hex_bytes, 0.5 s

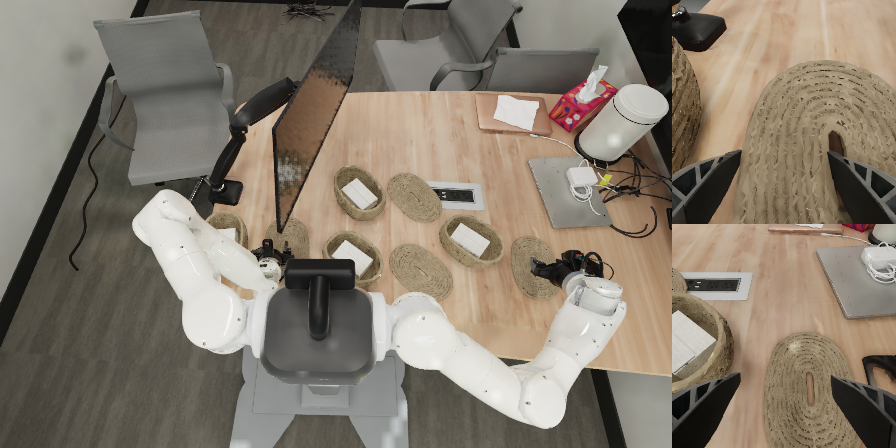R 651 1057 416, 2 71 71, 100 1 -4, 75. L -200 1165 501, -4 70 71, 100 0 6, 69. Camera 1204, 1 89 46, 100 -1 0

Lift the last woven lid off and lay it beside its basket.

80080080080080080013275C81688B8008008004D1
